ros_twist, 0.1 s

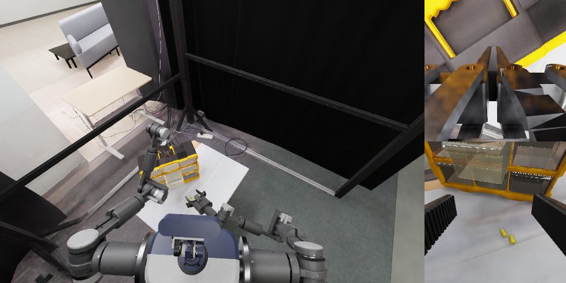R 426 102 196, 65 57 -50, 65 -76 -1, 75. L 608 270 359, 20 -2 -98, -12 -99 0, 0. Camera -101 -67 1355, 65 4 -76, 5 -100 0

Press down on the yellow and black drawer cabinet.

right_twist: {linear: {x: -0.039, y: 0.113, z: 0.009}, angular: {x: 0.44, y: -0.48, z: 0.42}}
right_gripper: {position: 0.075}
left_twist: {linear: {x: -0.007, y: 0.004, z: 0.008}, angular: {x: 0.00, y: 0.00, z: 0.00}}
left_gripper: {position: 0.000}
